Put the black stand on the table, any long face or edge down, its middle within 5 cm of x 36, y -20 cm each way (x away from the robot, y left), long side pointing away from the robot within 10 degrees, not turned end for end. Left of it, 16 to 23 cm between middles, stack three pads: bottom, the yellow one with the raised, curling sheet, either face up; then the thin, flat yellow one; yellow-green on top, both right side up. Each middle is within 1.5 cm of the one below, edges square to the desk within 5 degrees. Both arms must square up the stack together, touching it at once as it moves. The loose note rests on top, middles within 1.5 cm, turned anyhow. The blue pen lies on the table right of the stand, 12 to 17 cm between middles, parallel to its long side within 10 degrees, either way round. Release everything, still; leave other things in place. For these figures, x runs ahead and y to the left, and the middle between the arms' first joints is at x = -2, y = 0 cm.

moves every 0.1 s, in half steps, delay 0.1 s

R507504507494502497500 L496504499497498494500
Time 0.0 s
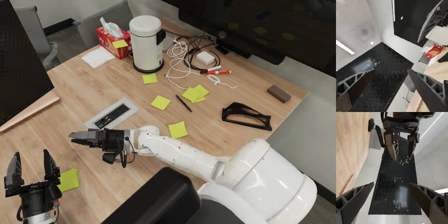C550 R420647350404475489527410465080e549652315 L401636329478456587538578550080e461657208

R516508515489504492500 L490510499494498489500
R536518529477510484500 L483520495487496476500
R552526541468514478500 L474528492481492465500
R563534544464514474500 L473530491479490461500
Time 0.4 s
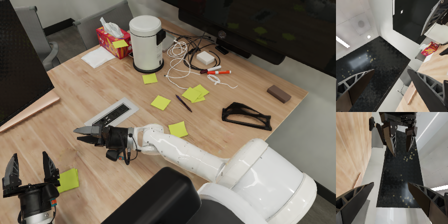C550 R426650356401485499515404479080e554652312 L397641329468469590549575544080e464657207

R565536545463516473500 L470532491478490459500
R566534547461516471500 L473534491476492458500
R566534547460516473500 L477534492476492458500
R568532551460516473500 L484540496478490457500
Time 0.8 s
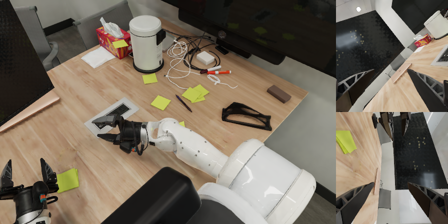C550 R437656366401504511497400504080e562651308 L392648327458494590566566535080e468657207

R569534552460516470500 L493542499478490457500
R575532555458518468500 L510550507475490454500
R578532555457520467500 L521556512475488451500
R583532549454520467500 L540566522475490451500
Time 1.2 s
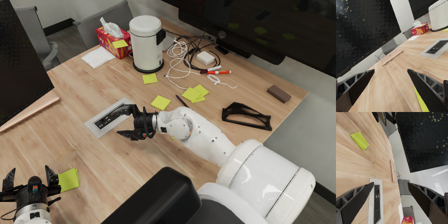C550 R452664377406530518478410537080e569647310 L392661327454527584583546531080e470657212

R587530545454520467500 L549570524475490451500
R594528538455520466500 L549574524476492455500
R598526533455520466500 L544572523478492459500
R601524530454520467500 L531566516484494471500
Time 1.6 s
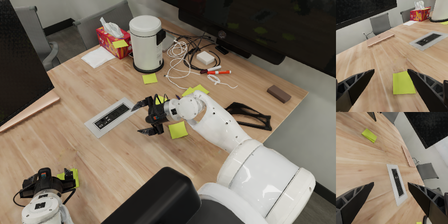C550 R473672385422562513466441573080e574641317 L402679330464560571593518532080e472657223

R601524530453520466500 L524554515490498479500
R601522530454520464500 L513542507494498486500e518496525
R600520532455520466500 L504524504e520496519
R595524531458520468500 L501512501
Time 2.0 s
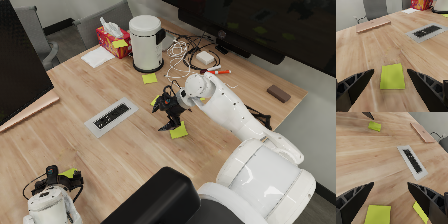C550 R491678388439579499466476591080e576634325 L405687333469566568594511532080e473657228

R590526531461520471500e507434559 L501508499
R568528524470516477500e504440551
R561528528481512479500
R530520518490506490500
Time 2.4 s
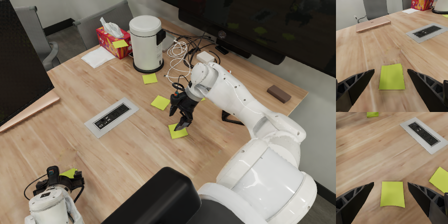C550 R507685391454587483476506597080e576625334 L405688333469566568594510532080e474656229

R510518510
R500510503e503484508
R500506500e506482508
R507498507
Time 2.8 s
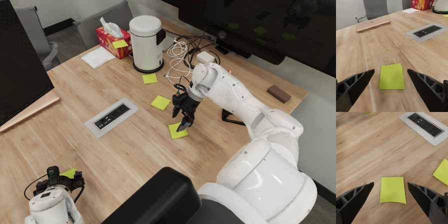C550 R510688392456588480477511597080e575623336 L405688333469566568594510533080e474656229

R503498506
R499500501
hold
Re499500501 Le491502495
R503522503497500500500 L500520503
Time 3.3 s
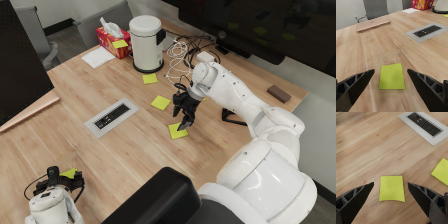C550 R510688393456588481477510597080e575622337 L405688333469566568594510533080e474656229

R503522503e493502504 L500520503e496500496
R499530501 L503532506499498501500
R499518504e494500503 L499520504e497500497
R500530503 L506534506
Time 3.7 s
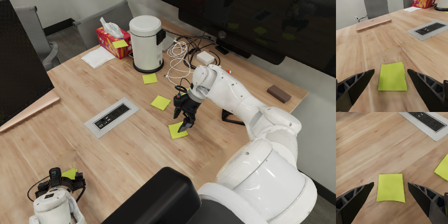C550 R511693393456588480477511597080e574623338 L405692333468566568594512534080e474656229

R502540504497500500500 L500542508499498501500
R499536501 L500538506
R493522499 L500520503
R496508496e506488506 L494506500
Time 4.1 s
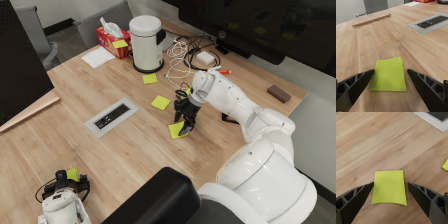C550 R512699394457588479478512597080e571624338 L405700334467567567593512534080e475656229

R498506493e514482503 L493502499
R508500494504500498500 L489500497503500497500
R507502490506500500500 L486502497
R508506486506498500500 L486502497503500494500
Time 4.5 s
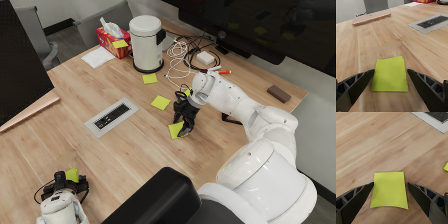C550 R511700393455587480478510597080e573622338 L404700334468566567593511534080e474656229

R507508487508500500500 L491502497503500491500
R505506491510500501500 L491504497504500490500
R507508490508498500500 L494504497504500490500
R506508494507498501500 L496504499503498491500
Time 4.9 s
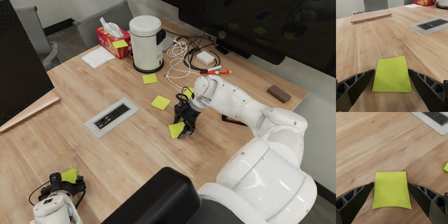C550 R511701392455588486478504597080e578621336 L403701334472567569594504534080e472656230

R501506499507500501500 L499504499501498493500
R501504499
R501502496
R501502496
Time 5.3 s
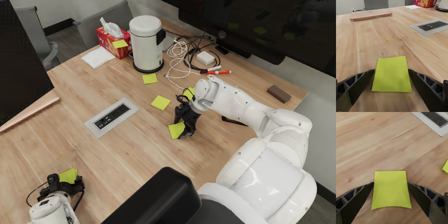C550 R511702392454588490478499597080e580621334 L403702334474567570594501534080e472656230

hold
hold
hold
R501502499499500499494 L500500500500500500494
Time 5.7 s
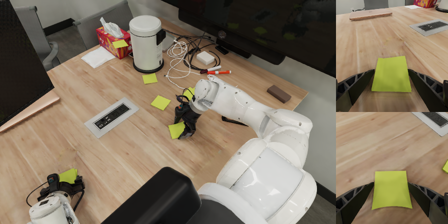C550 R511702392454588490478499597080e580621334 L403702334474567570594500534080e472656230

R501502499499500499494 L500500500500500500494
R501500501500500500488 L500500500500500500488
R500500503500500500488 L499500499500500500488
R501500501500500500488 L499500499500500500488
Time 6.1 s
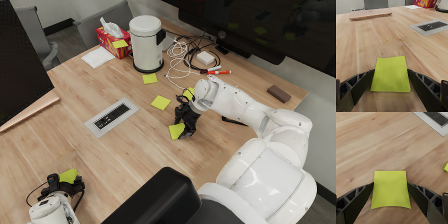C550 R511702392454588489478500597075e580621334 L403702334474567570594500534075e471656230

R500500500500500500494 L499500499500500500494
R500500500500500500494 L499500501500500500494
R500500500500500500494 L499500501500500500494
R500500500500500500504 L500500500500500500504
